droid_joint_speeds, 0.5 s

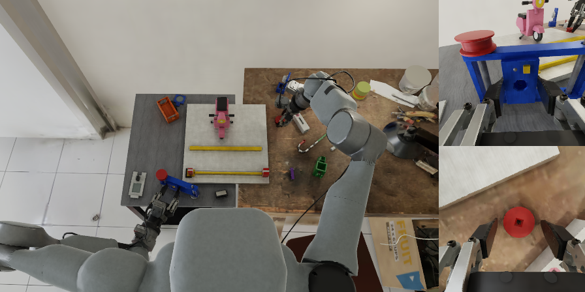R joints -145 -70 52 46 88 -11 -49, 649 -231 14, 10 23 -97, 92 -40 0, 61. L joints 15 -20 97 -119 -32 -40 -58, 347 190 57, 90 -33 -27, -35 -94 0, 40. Camera -7 4 1229, 40 2 -91, 1 -100 -1

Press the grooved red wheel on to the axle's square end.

[0.01, 0.00, 0.00, 0.02, 0.00, 0.00, 0.02, 1.00, 0.00, 0.00, 0.00, 0.00, 0.00, 0.00, 0.00, 1.00]
